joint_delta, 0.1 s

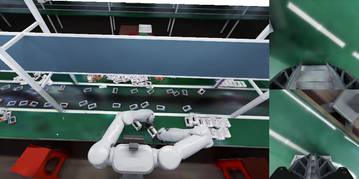R joints 3 -25 -59 -121 -88 -23 26, 251 -230 15, 18 13 -98, -58 81 0, 2. L joints 6 -112 51 -50 135 0 50, 339 -169 16, -15 -11 -98, 58 -81 0, 42. Camera -98 0 1263, 62 1 -79, 3 -100 1

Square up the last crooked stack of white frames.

R507517489491487498496499 L498502499494499497499499
